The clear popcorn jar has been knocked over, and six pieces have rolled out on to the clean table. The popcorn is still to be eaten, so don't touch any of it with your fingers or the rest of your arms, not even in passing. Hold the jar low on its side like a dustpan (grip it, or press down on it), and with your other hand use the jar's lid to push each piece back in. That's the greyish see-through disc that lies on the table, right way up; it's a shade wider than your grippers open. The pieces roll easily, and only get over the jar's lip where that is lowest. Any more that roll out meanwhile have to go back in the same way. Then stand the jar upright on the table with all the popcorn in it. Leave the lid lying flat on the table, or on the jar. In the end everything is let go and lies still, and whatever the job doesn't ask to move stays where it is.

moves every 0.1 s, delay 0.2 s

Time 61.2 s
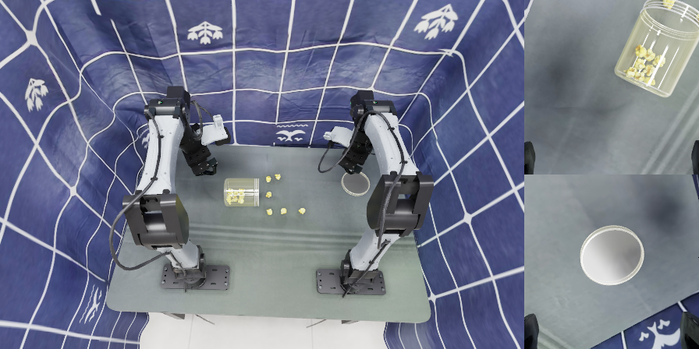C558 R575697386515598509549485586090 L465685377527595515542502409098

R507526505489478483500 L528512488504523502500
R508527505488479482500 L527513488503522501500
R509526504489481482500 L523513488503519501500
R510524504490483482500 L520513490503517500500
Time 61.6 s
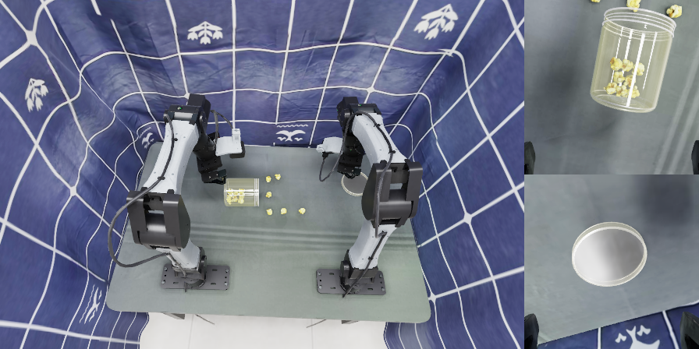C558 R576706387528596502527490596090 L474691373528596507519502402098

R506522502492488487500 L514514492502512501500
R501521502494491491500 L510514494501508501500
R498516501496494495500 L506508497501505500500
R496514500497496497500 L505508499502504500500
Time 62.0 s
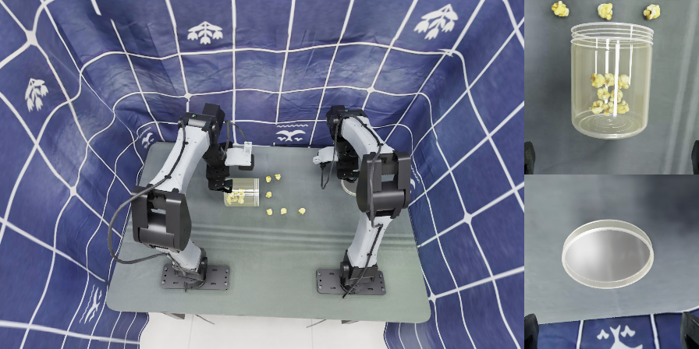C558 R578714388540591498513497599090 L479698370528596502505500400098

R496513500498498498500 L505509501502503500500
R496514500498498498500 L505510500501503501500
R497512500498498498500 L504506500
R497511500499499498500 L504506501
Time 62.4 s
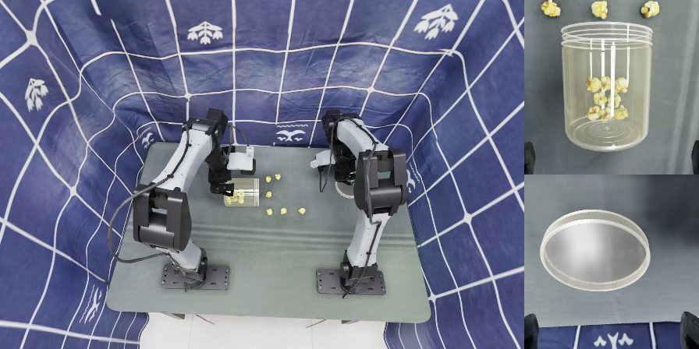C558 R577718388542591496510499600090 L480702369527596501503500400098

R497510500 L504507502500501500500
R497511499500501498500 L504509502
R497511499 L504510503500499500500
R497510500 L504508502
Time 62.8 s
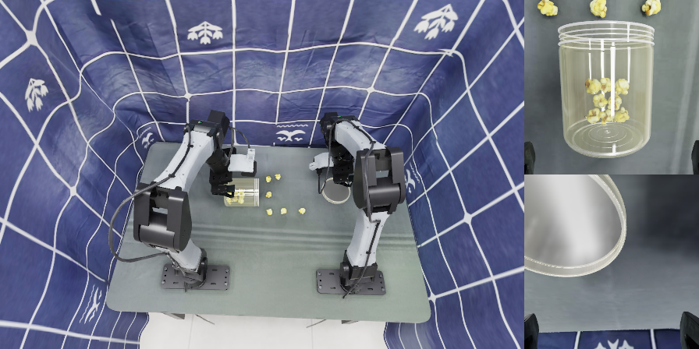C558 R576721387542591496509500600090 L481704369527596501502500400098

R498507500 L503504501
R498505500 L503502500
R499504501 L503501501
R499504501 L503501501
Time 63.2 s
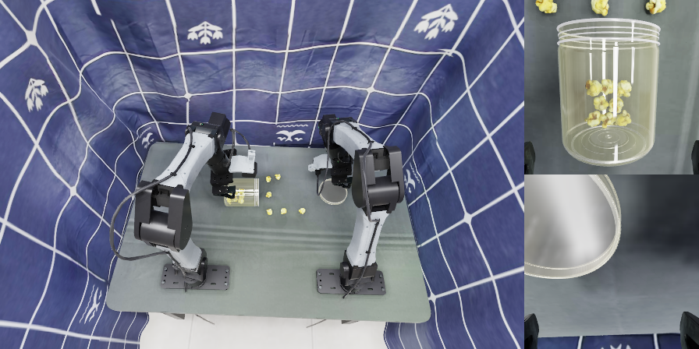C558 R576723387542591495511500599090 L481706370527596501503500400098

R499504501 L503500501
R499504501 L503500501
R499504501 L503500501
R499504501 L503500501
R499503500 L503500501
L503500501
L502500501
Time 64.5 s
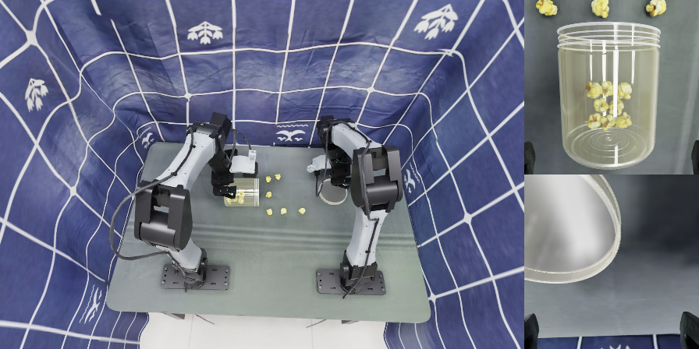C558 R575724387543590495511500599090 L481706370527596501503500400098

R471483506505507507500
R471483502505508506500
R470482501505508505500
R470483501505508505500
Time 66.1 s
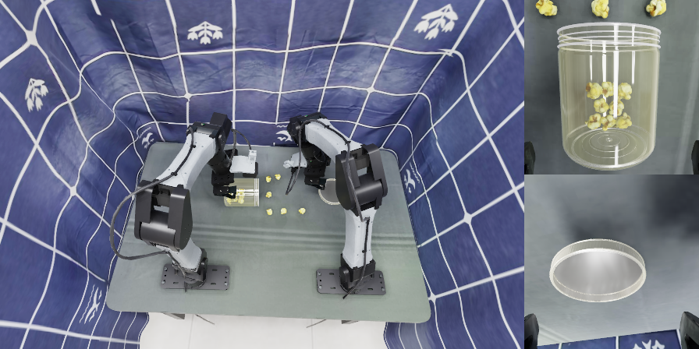C558 R555718383542590492526496596090 L481706370527596501503500400098

R497509497497501501500
R497510497497501501500
R496510497497501502500
R496509497497501502500
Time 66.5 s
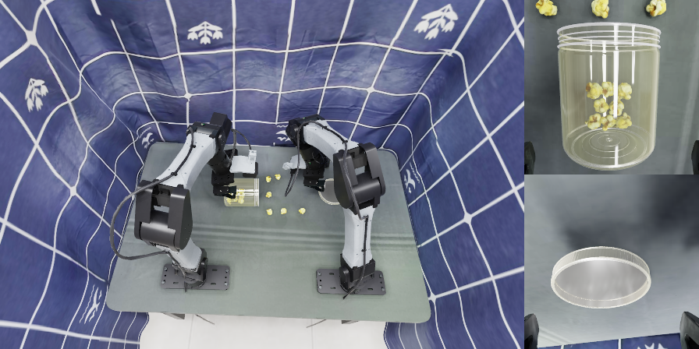C558 R555721382543590490527497596090 L481706370527596501503500400098

R496506497498501502500
R496503497
R496501498
R497501498
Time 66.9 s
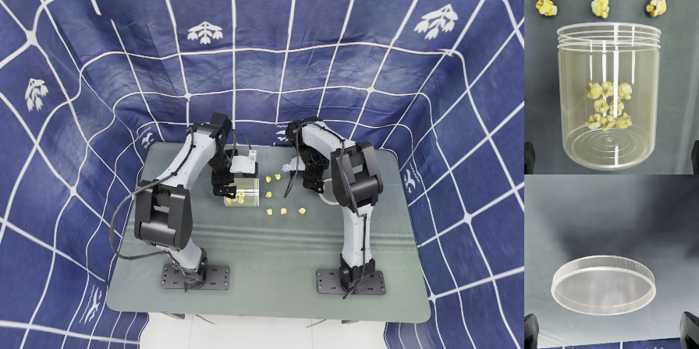C558 R555723382544589489527499596090 L481706370527596501503500400098

R497501498
R497501498
R497500499
R496500499
R497500499
R497500500
R497500499
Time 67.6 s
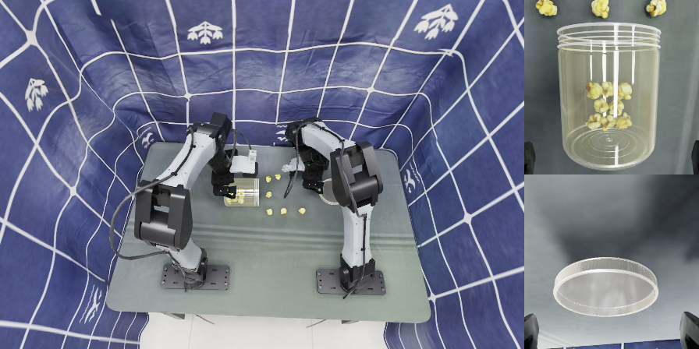C558 R555723382543589488527499596090 L481706370527596501503500400098

R497500499
R497500499
R498500499
R498500499
R498500500
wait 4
R498509500500500502508 L503508502500501501500
R498518500500500502508 L506515503
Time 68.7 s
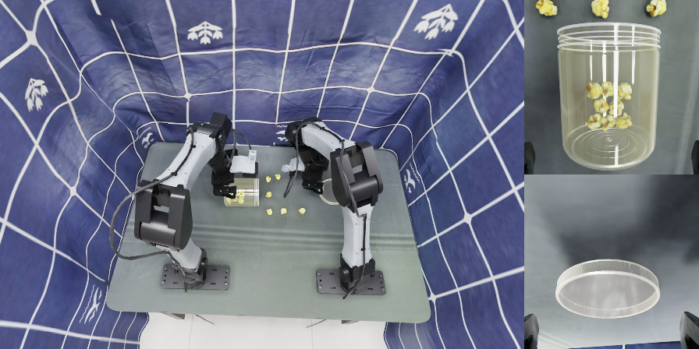C558 R554724381543590488528500596090 L481706370527596501503500400098

R504521498 L506523500
R509521496497500500500 L504529495497500501500
R513511497499500499500 L502533490495500502500
R515502498501499500500 L503534490495500502500
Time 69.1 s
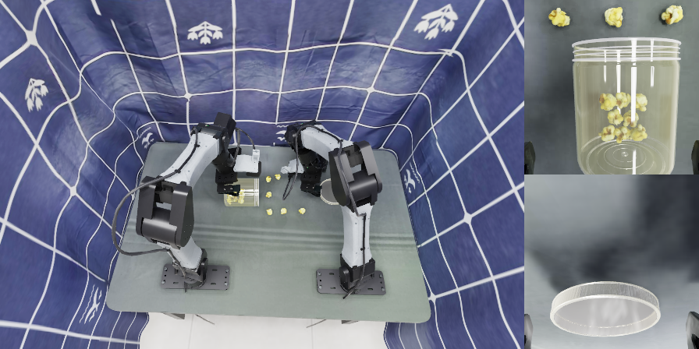C558 R554729382541591489528499596097 L484709373528596504501504400098

R520498499 L503532490496500502500
R521494499 L502529490496499502500
R517490501 L499523490496499502500
R516488502503498499500 L498520490496499502500
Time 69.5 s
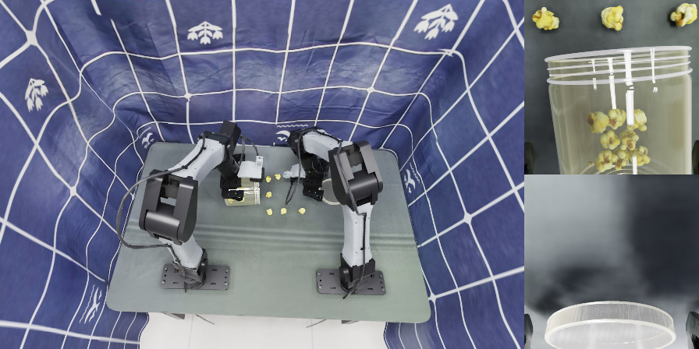C558 R557733380541590487528501596097 L487718373528596504501504400098

R516489502503498499500 L498518490496499502500
R517489501503499498500 L498517490496499502500
R513491501503499498500 L497515490496499502500
R510493502502499498500 L497513490497499502500
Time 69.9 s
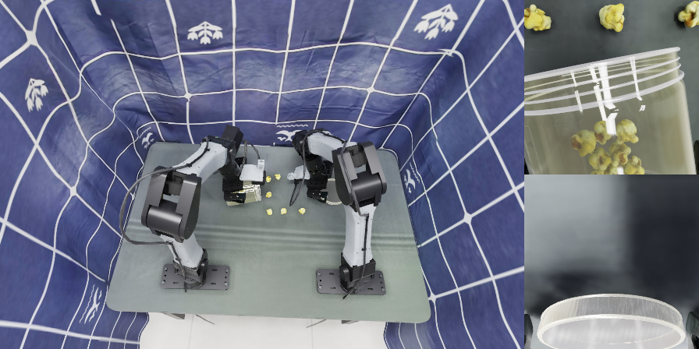C558 R560734379540591487528501596097 L488722373528596503501503400098

R508495501 L497512490497500501500
R508498500501500499500 L497512490497500501500
R507498499 L496511490497500502500
R507498499 L496509490496500502500
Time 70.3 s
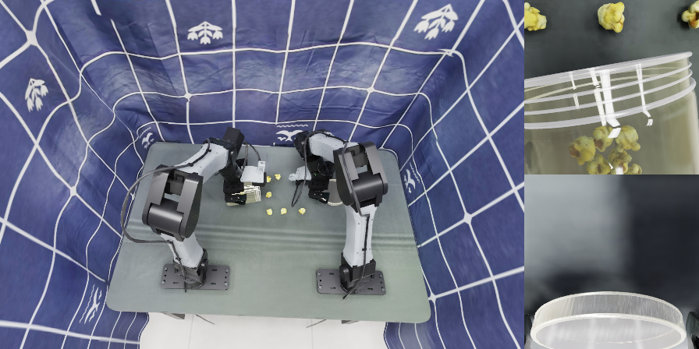C558 R561734379541590487528501596097 L488724373528596504502503400098

R507498499 L496509490496500502500
R507498499 L496508491497500501500
R507498499 L496507491497500501500
R506498499 L496507491497500501500
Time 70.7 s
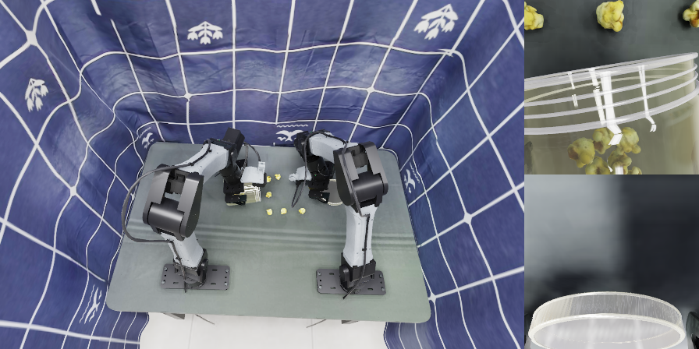C558 R561734379541590488528500596097 L488724373528596503502503400098

R506498499 L496507491497500501500
R507498499 L496507491497500501500
R507498499 L496507491497500501500
R507498499 L497506492
R506498499 L498503495
R506498499 L499501498
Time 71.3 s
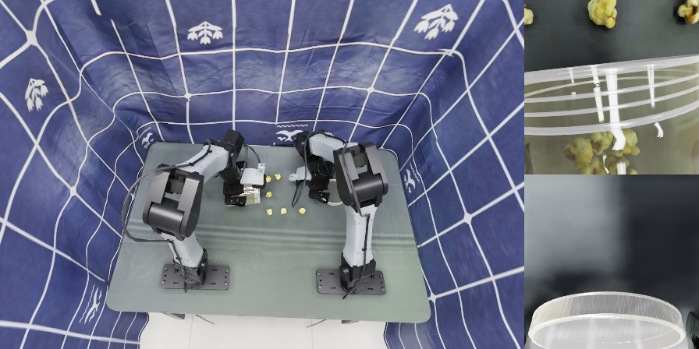C558 R561734379541590488528500596097 L488726371527596501502501400098

R507498499
R507498499
R507498499500500499487 L499500499500500500486
R506498499500500499487 L499500499500500500486
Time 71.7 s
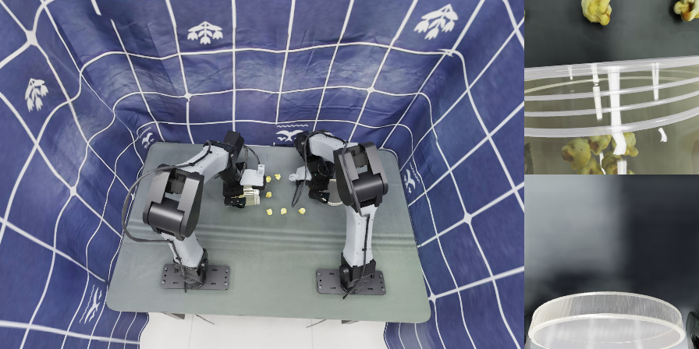C558 R561734379541590488528500596097 L488726371527596501502500400098

R506497498500500500490 L499500499500500501491
R506497498500500500490 L499500499500500501491
R506497498500500500490 L499500499500500500491
R508478500503500504490 L497484501502500494490
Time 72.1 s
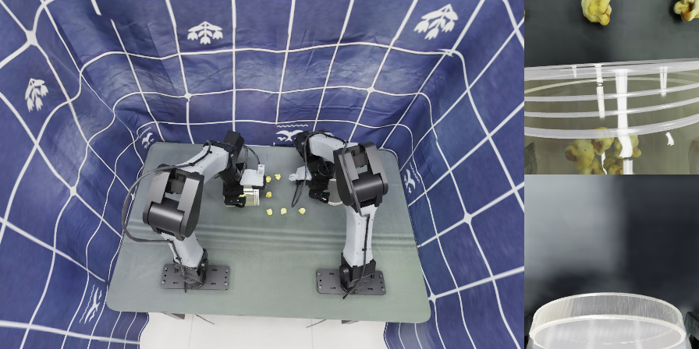C558 R561734379542590488527500596094 L488726371527596501502500400094

R511458502506500509490 L495468503504501487490
R507450504507499513490 L496460504505501483490
R501450505506498516490 L499457508507502481490
R490462503502497519490 L504463509507503484490
R483468503499496523490 L505467511507503487490
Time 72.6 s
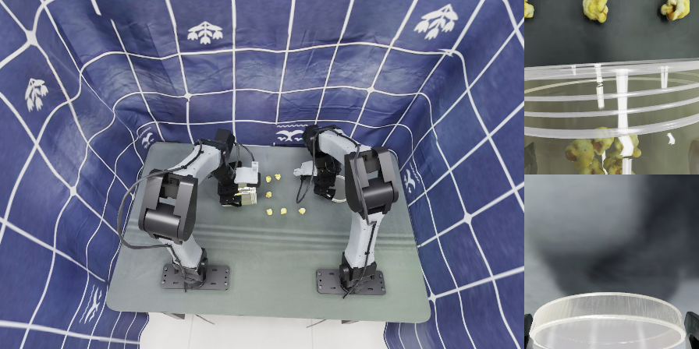C558 R563726379535593491529498596094 L485721370535594500504499400094

R476470503499496526490 L505475511505502491490
R472469504500496529490 L503480513504501493490
R468468505502496530490 L502482515503500495490
R467468505502497531490 L501483517503498495490
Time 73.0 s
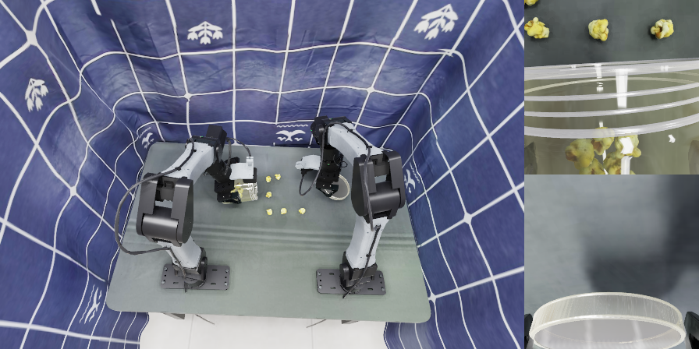C558 R559719377516598486526509596094 L486717370544590500502499400094

R466469506503497531490 L501485518503498496490
R466470506503497531490 L500485517502497496490
R465473510505497532490 L500486517502497496490
R465475514506497532490 L500486517502497497490
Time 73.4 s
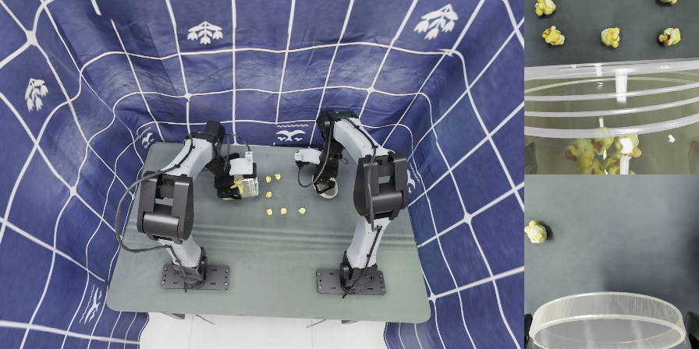C558 R550715377489598483521519596094 L486715373546589501503500400094

R466479511505497532490 L500487517502497497490
R467483507503497531490 L500487517502496497490
R469484507503498531490 L500487516502496497490
R470485507503498532490 L500487516502496497490
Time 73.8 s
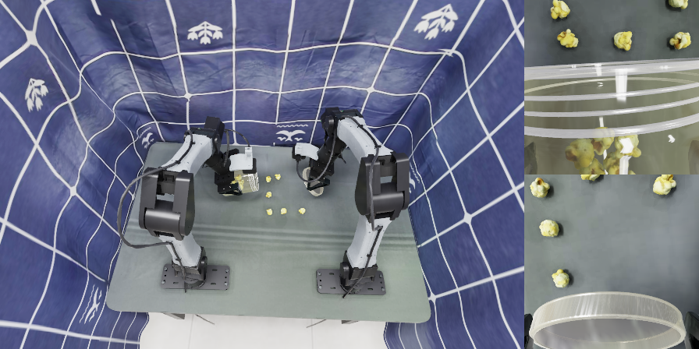C558 R540712379463591483513523596094 L486713376547588502505500400094

R473487507503498532490 L500487515502496498490
R474488507503498531490 L499488515502496498490
R477487507505499531490 L500488516502497499490
R479487507505499531490 L501488517502497500490
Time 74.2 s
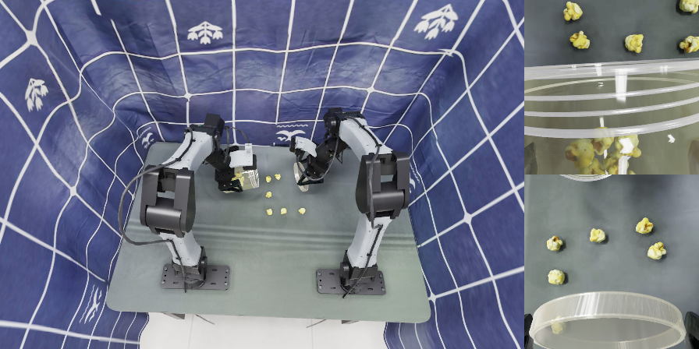C558 R531709382439578486505521598094 L486713379547588503507500400094

R482487507506499531490 L502488518503497500490
R484487509507499531490 L503488517503497501490
R486487508507499530490 L504488518503497501490
R489486509508499530490 L505488519503497502490
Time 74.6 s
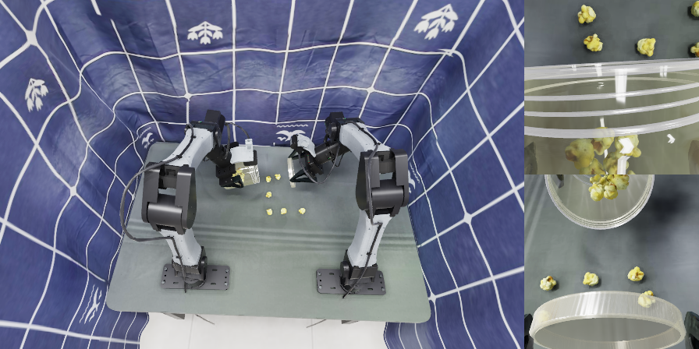C558 R525708385420559490499515599094 L486712382547588505509501400094

R492486508509499528490 L507489518503497503490
R496487508509500526490 L507489517502497503490
R498491507507500519490 L506496511501498505490
R499495505504500513490 L505502505499498506490
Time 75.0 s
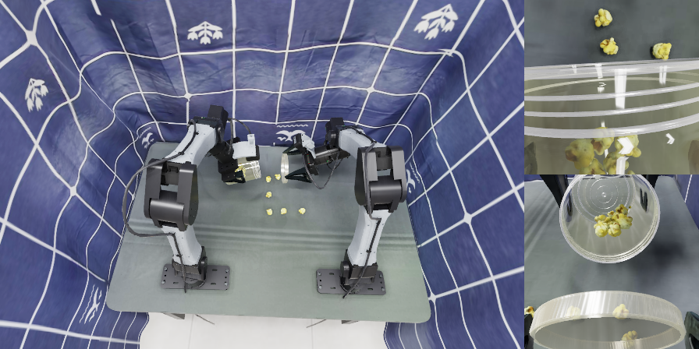C558 R521707388408538494495504600094 L488711386545589507511502401094

R497501502502500509490 L505508503499499508490
R496505500500500507490 L504511504500498508490
R496505498497500505490 L502509505500498507490
R497504497495500504490 L501508504500498507490
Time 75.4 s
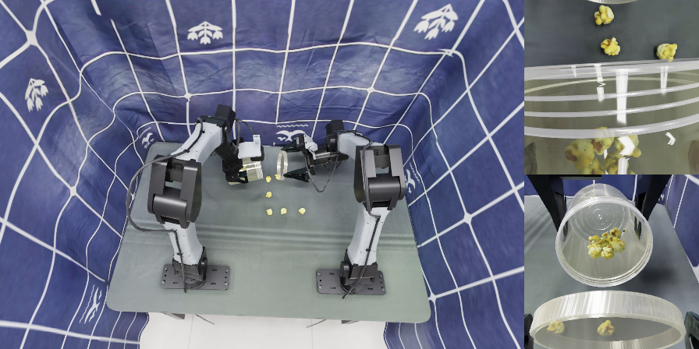C558 R519707390404528496495496600094 L490713386539592505512500401094

R497503497496500504490 L500509503500499506490
R496503496496500504490 L501508503500499506490
R496503496496500504490 L500508502500499505490
R495502496496500503490 L500508501500499505490
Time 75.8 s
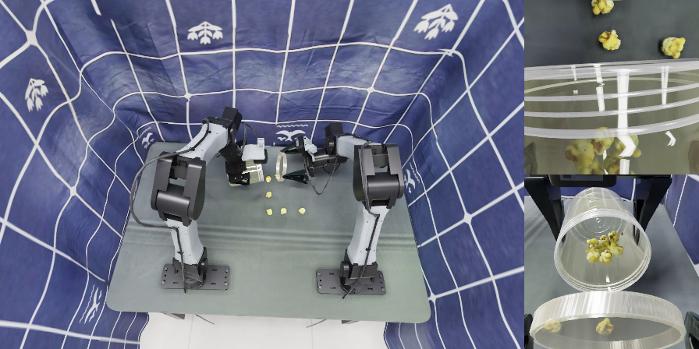C558 R519710390404527496495496600094 L490717386533594504512500401094

R495502496496499503490 L500508501500499505490
R496501496496499503490 L500508500499499504490
R498500497497500503490 L500507499499499503490
R499498497497500503490 L500504500
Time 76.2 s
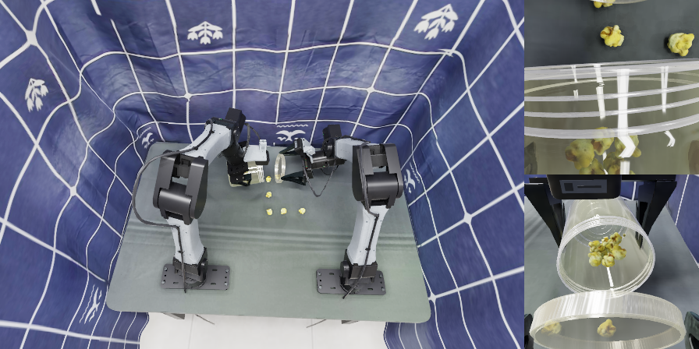C558 R518712390404526496495498600094 L490719387529596504512501401094

R499497497497500503490
R499496498498499503490
R499495497498499503490
R499495498499499503490
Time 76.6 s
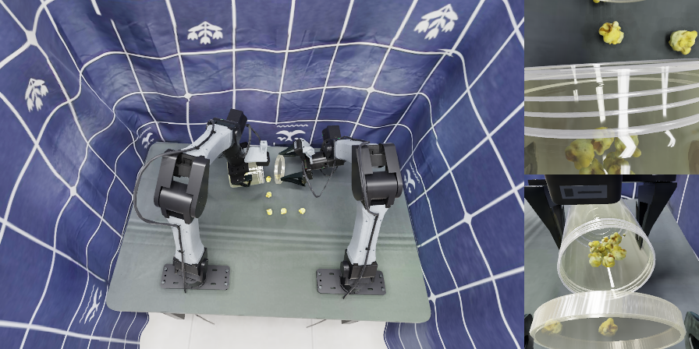C558 R518713390404526496496499600094 L490720387528596504513500401094

R499495500500499503490
R499495500500499503490
R498494500500499503490
R498494501501500503490
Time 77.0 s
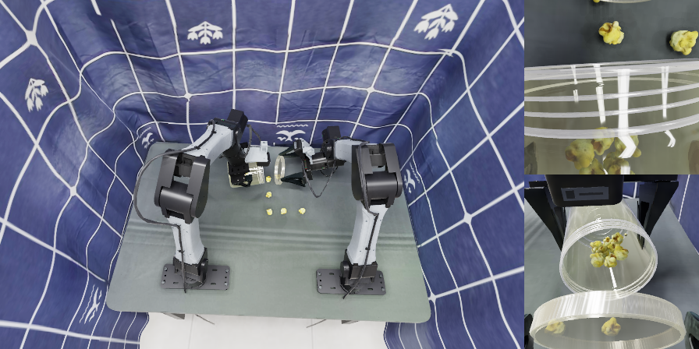C558 R518713389404526496496501600094 L491720387527596504513500401094

R498493501501500503490
R499494499500499503490
R499494497499499503490
R499493498500499503490
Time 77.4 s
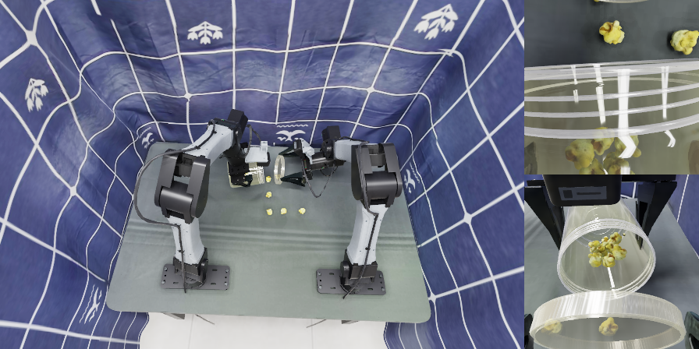C558 R518713390404526496496500600094 L490720387527596504513500401094

R499493499500499503490
R499493499501499503490
R499493500501499503490
R499493500501499503490
